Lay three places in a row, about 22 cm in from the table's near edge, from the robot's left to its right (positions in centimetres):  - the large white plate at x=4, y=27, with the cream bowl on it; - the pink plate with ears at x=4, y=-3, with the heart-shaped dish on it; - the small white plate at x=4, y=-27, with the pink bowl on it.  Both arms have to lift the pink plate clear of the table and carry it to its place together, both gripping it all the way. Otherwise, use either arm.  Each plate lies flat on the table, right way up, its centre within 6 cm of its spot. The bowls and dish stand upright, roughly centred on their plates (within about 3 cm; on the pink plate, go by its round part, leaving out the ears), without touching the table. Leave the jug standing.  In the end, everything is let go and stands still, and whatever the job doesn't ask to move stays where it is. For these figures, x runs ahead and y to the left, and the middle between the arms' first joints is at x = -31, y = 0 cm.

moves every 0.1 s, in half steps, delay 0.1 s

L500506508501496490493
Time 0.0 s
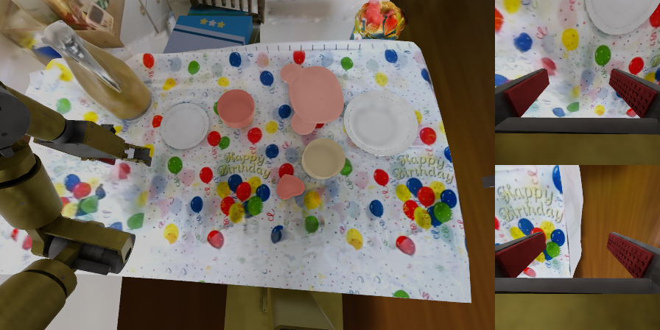C575 R634635274500600499600500492084e641605230 L417632290499600501600501495084e404604245

R494504498 L503514514503490480493
R494504498 L503522524508482463483
R496502500 L506528534509476451488
R496502500 L504532536509472445479
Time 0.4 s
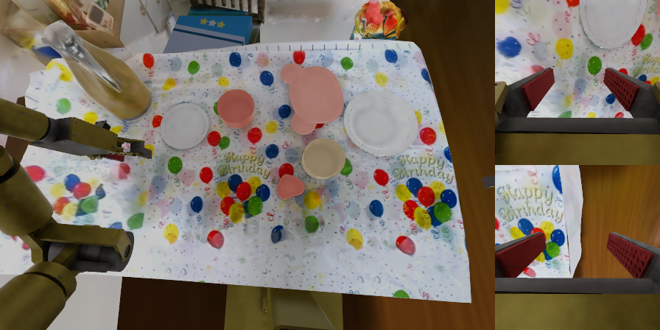C575 R634635274500600499600500492084e641605230 L418634295521597508598479504068e402607241

R496502498 L504532538511472441487e495536448
L502534538511472441478
L502536538511472443488
L504532536509472445480
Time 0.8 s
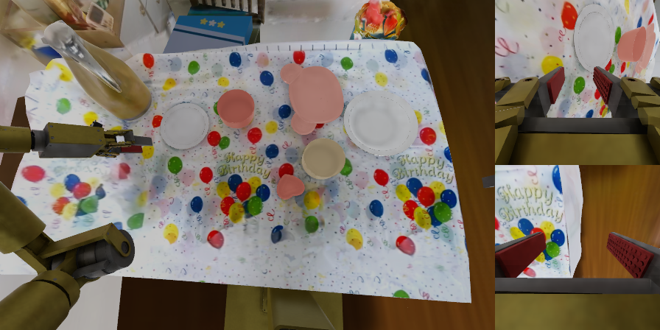C575 R634635274500600499600500492084e641605230 L418640305557578525577438518039e402613231

L504530534509474445489
L503524524506482460488
L505520514502488472500
L504510506501494486500
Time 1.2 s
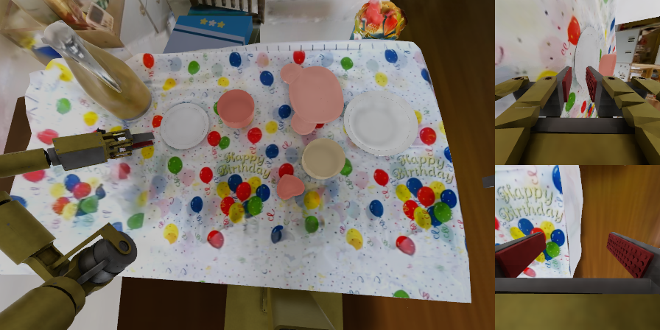C575 R634635274500600499600500492084e641605230 L418646312574553541548415524020e404617225

L502506498
L504504498
L504504496
L504504496
L504502496
hold
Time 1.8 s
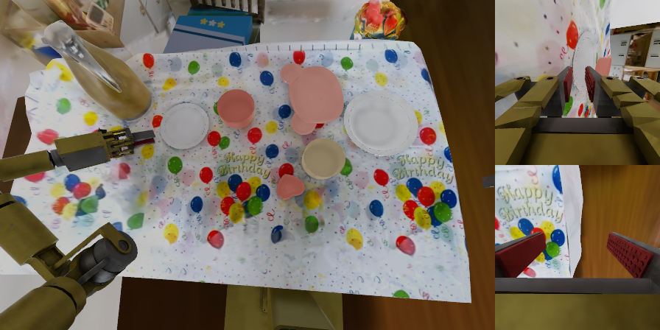C575 R634635274500600499600500492084e641605230 L418646313576550542544413524019e405617224

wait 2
L510510505
L519520509
L519518509
L516514507
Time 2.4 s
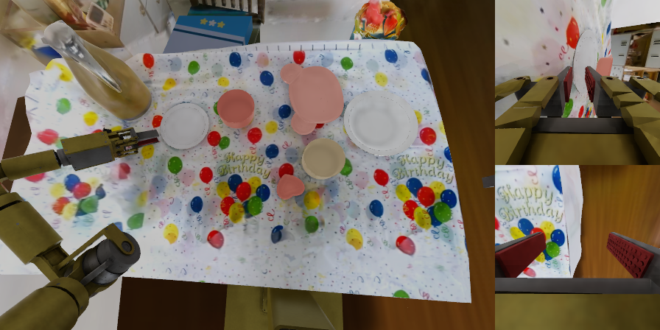C575 R634635274500600499600500492084e641605230 L421649314576550542544413524019e406618224

L516508507
L514504507
L510502503
L506502502
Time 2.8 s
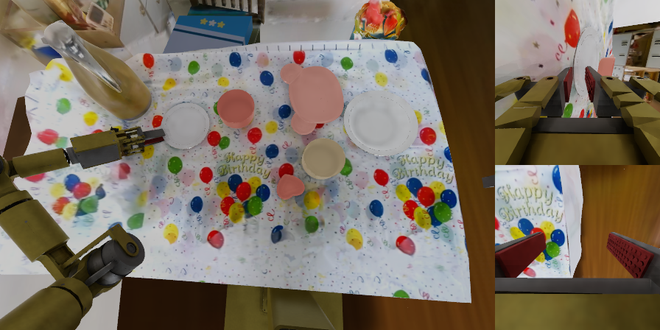C575 R634635274500600499600500492084e641605230 L424651315576550542544413524019e408618224

hold
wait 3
L502502500
L504502502
L504502502
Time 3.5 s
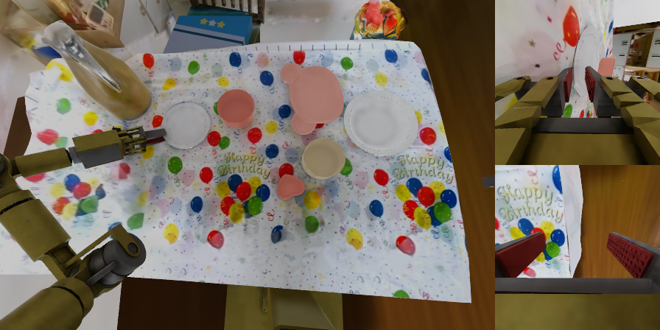C575 R634635274500600499600500492084e641605230 L425651316576550542544413524019e409618224

L504502502
L504502502
L504502502
hold
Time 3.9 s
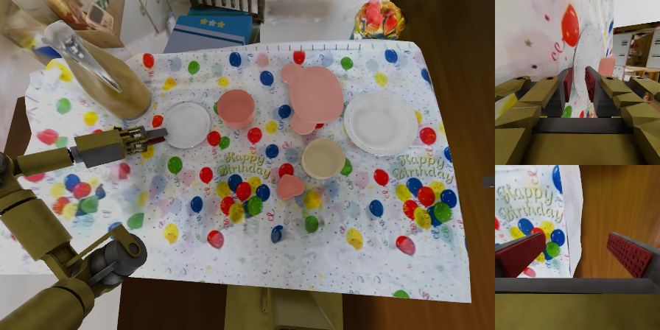C575 R634635274500600499600500492084e641605230 L426651316576550542544413524019e409618224

L502500502
L504502502
L504502502
L504502502
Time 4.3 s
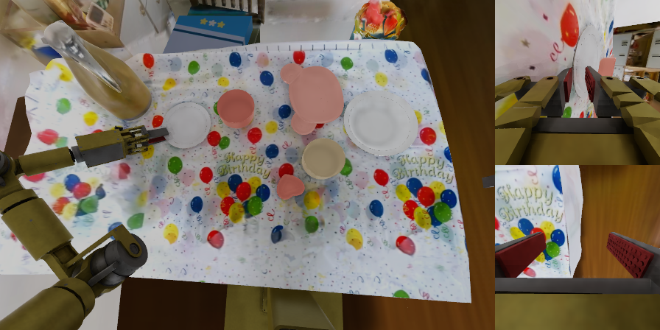C575 R634635274500600499600500492084e641605230 L426651317576550542544413524019e410618224

L504502502
L500500500
L500500500
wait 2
L500500500500500500481
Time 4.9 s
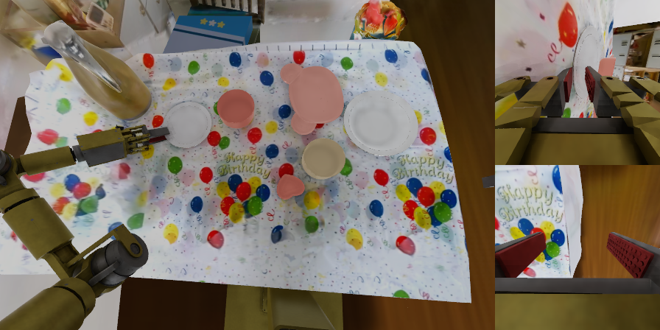C575 R634635274500600499600500492084e641605230 L427651317576550542544413524019e410618225

L500500500500500500481
L500500500500500500492
hold
hold
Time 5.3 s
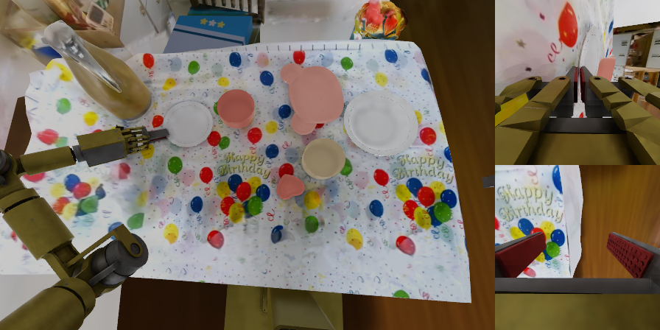C575 R634635274500600499600500492084e641605230 L427651317576550542544413524003e410618225

hold
L498486498
L494472496
L490456497
L488444495
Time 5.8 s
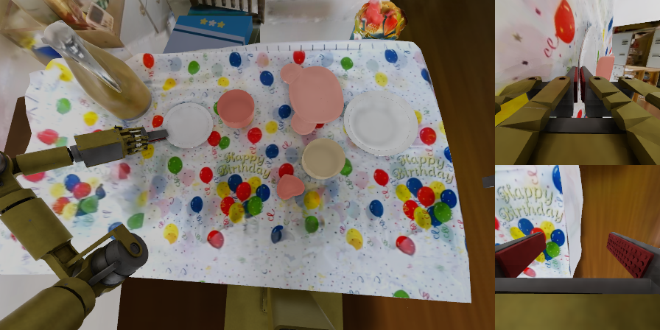C575 R634635274500600499600500492084e641605230 L427648316576550541544414525003e410618225

L492466498
L496492502
hold
hold
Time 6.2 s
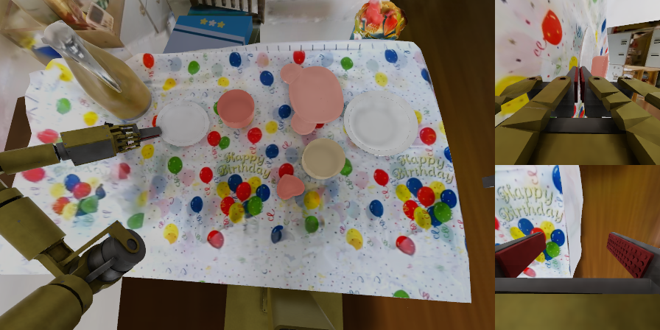C575 R634635274500600499600500492084e641605231 L425643315576550542544414524003e409617227

hold
R493500524502504508490 L512480495500502500498
R487500547505508516490 L522460493500504500498
R477498581509514526474 L539432488502508498498
R468498610514520535482e521476513 L557410483502512498498
R463498616517524545466e522484505 L585426483502514498498
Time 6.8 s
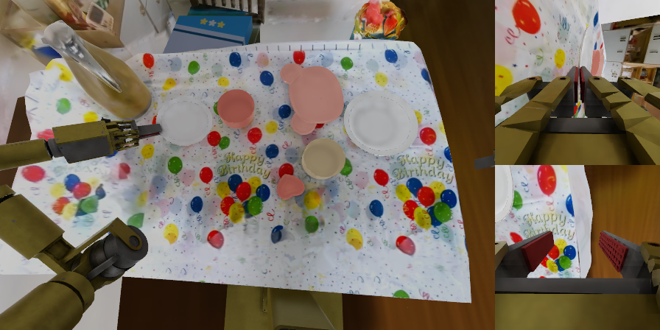C575 R629635288484599505597517485060e642604232 L431632313578550538544413523003e413616229

R462498614517528549478 L609448484502516498498
R451498561519530555480 L623474483502516496498
R442498507521530559500 L625492483502514496498
R442510465519530557500 L627498481502514498498
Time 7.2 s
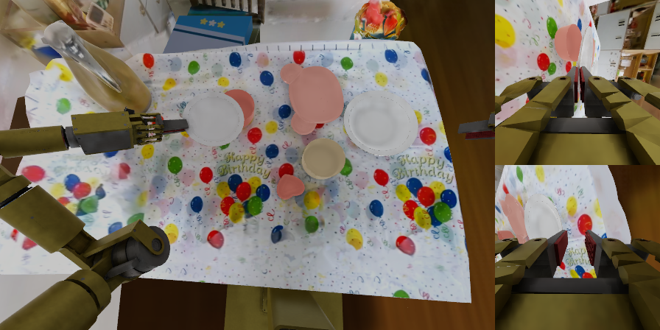C575 R619634307450583527578556472026e640607227 L455622309583548530545412516003e424614232

R442516439519530555500e420594368 L629498481502514498498
R454526475514522541500e438560399 L627500475500514496498e534516466
R467536512508514528500 L627500471500514496498e520520463
R481520513503508514500 L622506461500514500498
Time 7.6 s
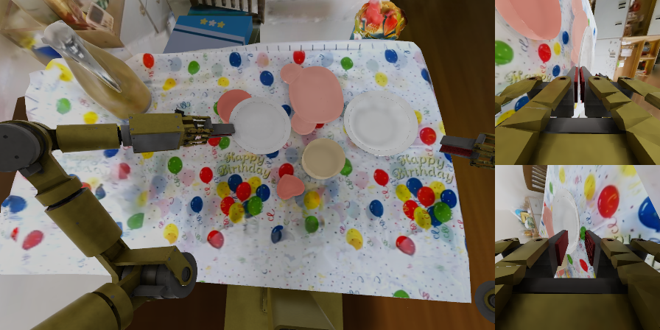C575 R608637301432556547547583470025e627622207 L483622305586546521544411512003e437616227

R494508498 L622500459500512498498
Re521506485 L620498455500508498498e534514456
Re527506482 L619498451e505526450
R502504498 L617504443500504500498
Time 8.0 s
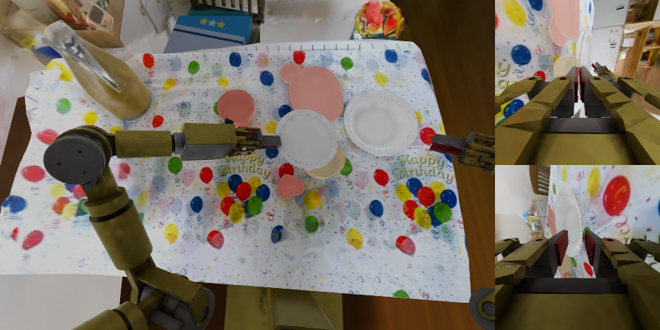C575 R606639302431553549543585469025e625623204 L510621297588545516544411508003e445619219

L615504437
L613500436500504498498e494520458
L610502432e492516466
Re517502489 L608504432502504502498
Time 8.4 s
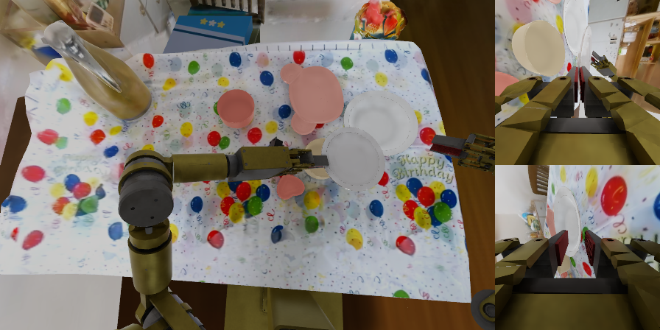C575 R606639302431553549543585469025e627624203 L535622284589544514543410508002e446623209

Re517502489 L610504432
L611514436500504498498e499506484
L607530438e495506490
L587566451500504502498
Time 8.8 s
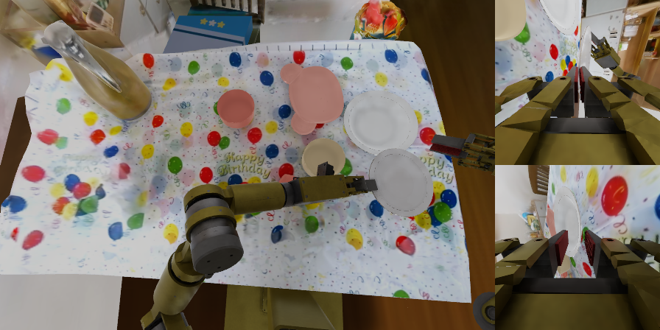C575 R606639302431553549543585469025e628624202 L559623271589543513543410506002e447625204

L574590462
L549586477498502506498e484504507
L529576484497502510498e476502531
L512558495501502510498
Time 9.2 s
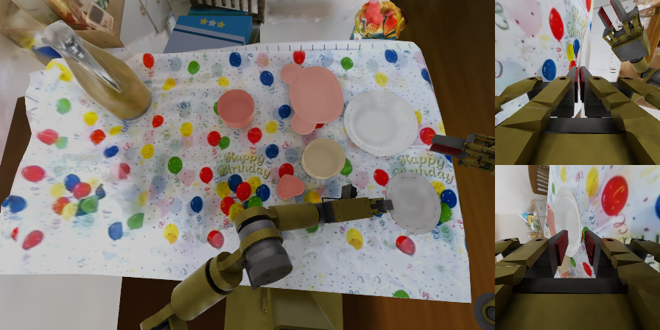C575 R606639302431553549543585469025e629624202 L572641264588546511546411506002e446626201

Re514500493 L502542498500502508498
Re514500493 L500534500e472502528
L500532500e462504530
L496522502500500502514
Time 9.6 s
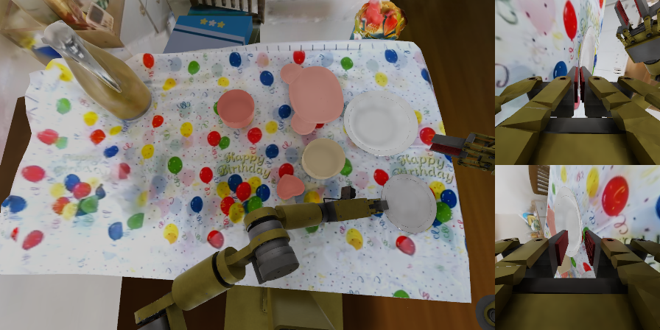C575 R606639302431553549543585469025e630624201 L574649264586549511549413506003e443626206

L498510500500500500512
L500504500500500500510
Le489500513
Le489500511
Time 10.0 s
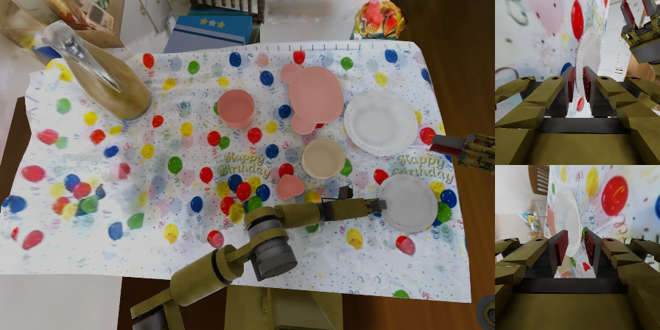C575 R606639302431553549543585469025e630624201 L574651264586550511550413506013e440626208

hold
hold
hold
R488516509 L480494497
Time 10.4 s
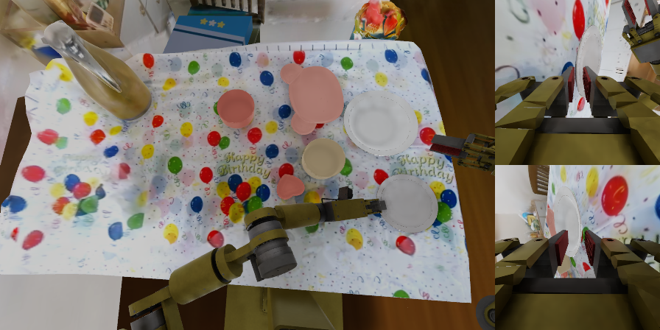C575 R606639302431553549543585469025e630624201 L573652264586550510550413506013e439626209

R475534517 L462486494
R469538518 L456462496
R467534520 L456440496
R469524520 L448416505504502500505
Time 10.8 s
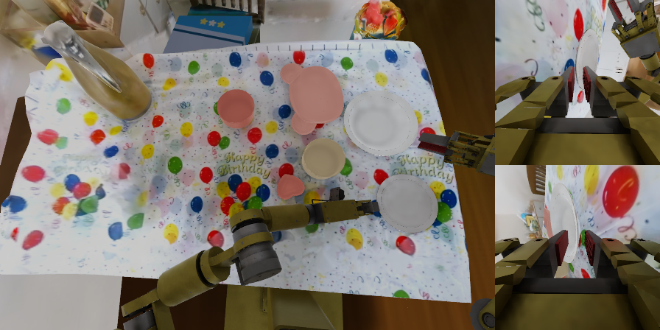C575 R601645306431553550543585469025e628625201 L566646263586550510550414506013e434627209

R471514518e510502495 L441400515506502500505e469490548
R481508511500498500474e522502491 L428412536508502500508e455484561
R494508502500498498474 L415430553510504501506
R500502502500500500487 L408460569510504501509
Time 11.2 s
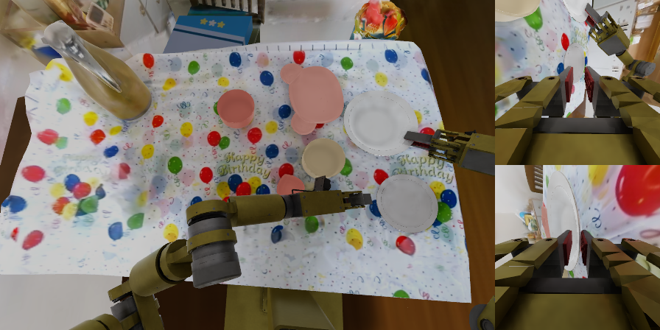C575 R596648309431553549544585470008e628625200 L551627267586550510550414502018e426625218

L406484581510504501506
L403496586508502504508
Re516502491 L403498586508502502506
R502480500e520500495 L401500584508502502509
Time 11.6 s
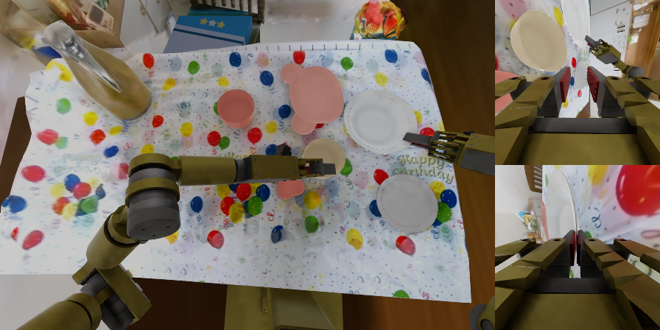C575 R596649309431553549544585470003e628625201 L531623284586550511551414494027e411619228

R504462496 L398502580508502504506
R504454498 L394500572508502504508
R504452500 L387500564508502502506
R502472500 L385500553520508505507e444478495
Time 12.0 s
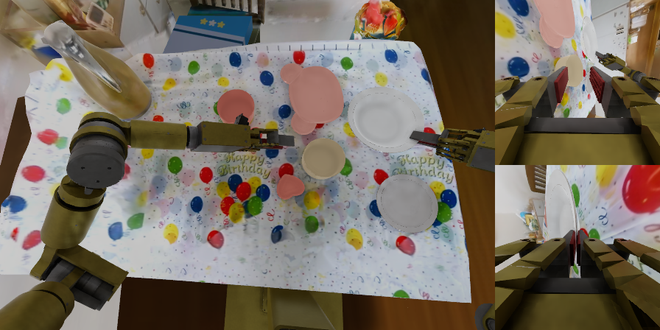C575 R597642308431554548544584468003e631624201 L509623300586550512552415486035e395612233

R500492502 L382500543532512506500e447482489
L384498531546518507500
L381502521555524511500
L376502511557526513500
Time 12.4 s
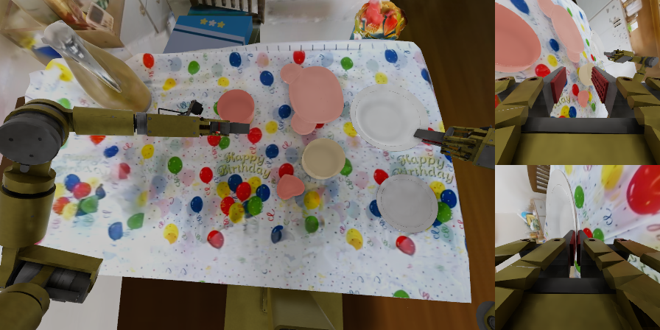C575 R597640308431554548544584469003e631624202 L483622308585551516552428453039e382608229

L376502501557524511500
Re488500503 L374502495557524511500e457496446
Re486500503 L373502491555524513500e465498450
L381500493553522511500
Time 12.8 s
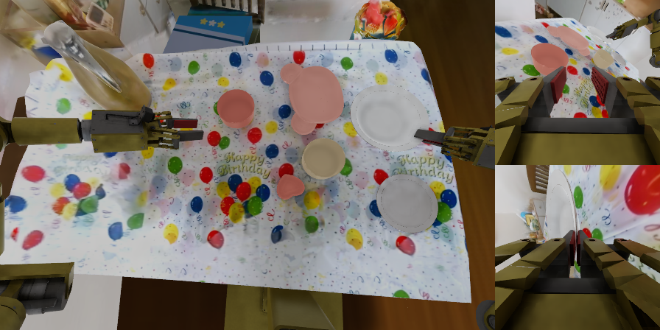C575 R597640308431554548544584468003e631624203 L457622307584550521542464417039e371606219

L385500492553522509500
L414500495536516506500
L440500497522510505500
L470500500512504503500
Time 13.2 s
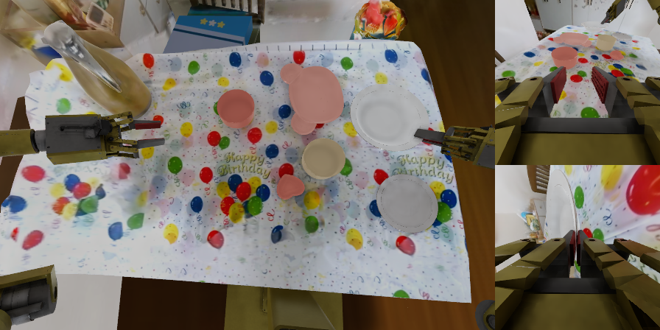C575 R597640308431554548544584469003e631624203 L435622306585547525530497405039e366604212

L494500502e506504500
hold
hold
hold
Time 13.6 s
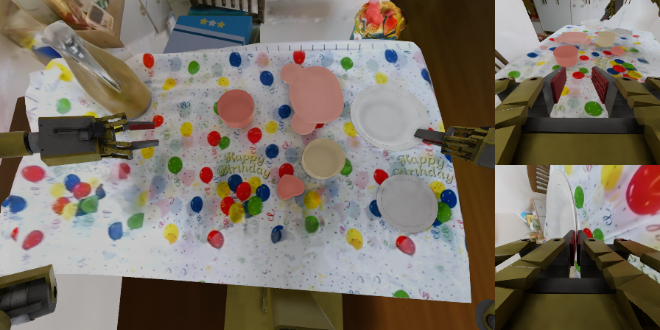C575 R597640308431554548544584469003e630624203 L433623305584547526529500404039e366604211

hold
R484484495500498500498
R469470490500496500498
R437454492502492500498
R411444493502488500498
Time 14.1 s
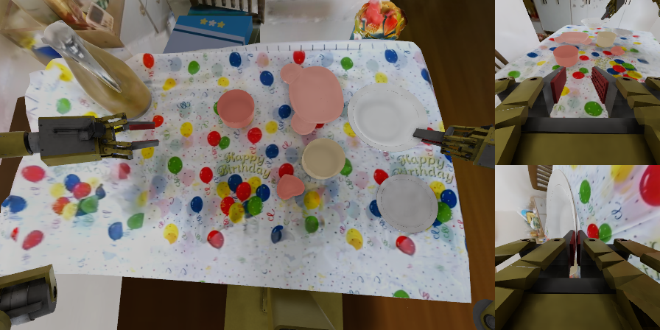C575 R592635307430554547545584470003e628623205 L433623305584547526529500404039e366604211

R390460508500484500498
R379482523500484500498
R375492525500484500498
R375498523500484500498
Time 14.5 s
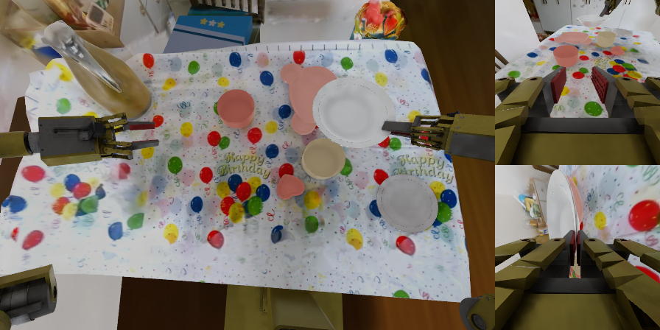C575 R568629310426554539548584475003e621621212 L433623305584547526529500404039e366604211

R374498507500484500498e487488527
R373498491500484500498e497492518
R380502471500484500498
R383500457500486500498
